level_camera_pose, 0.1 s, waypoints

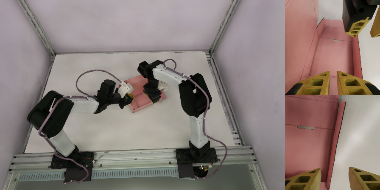R 56 824 488, -1 100 -7, 57 -5 -82, 31. L -53 811 491, 75 53 41, 53 -9 -84, 6. Camera 900, 1 85 53, 100 -1 0
R514706372499600493557495418031 L487703373575553541553491416006

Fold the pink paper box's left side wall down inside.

R516702372493599486575496434032 L484703370564566540568478430006
